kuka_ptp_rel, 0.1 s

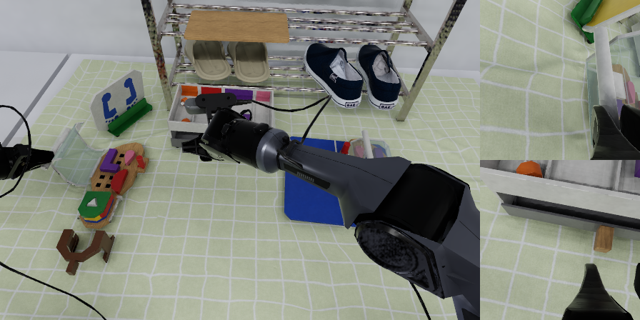R joints 49 129 -105 -32 44 57, 425 74 84, 57 13 -81, 19 -98 -2, 31. L joints 45 109 -57 -72 59 82, 374 429 82, 68 -45 -58, -2 -80 59, 15. Camera -20 18 579, 64 1 -77, 5 -100 2

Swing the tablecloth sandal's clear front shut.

R: PTP_REL {A1 -0.65, A2 -4.07, A3 5.29, A4 3.92, A5 -4.19, A6 -7.34}
R: GRIP(31.6)
L: PTP_REL {A1 -2.72, A2 -2.50, A3 -0.04, A4 3.32, A5 -2.22, A6 -3.92}
L: GRIP(14.8)
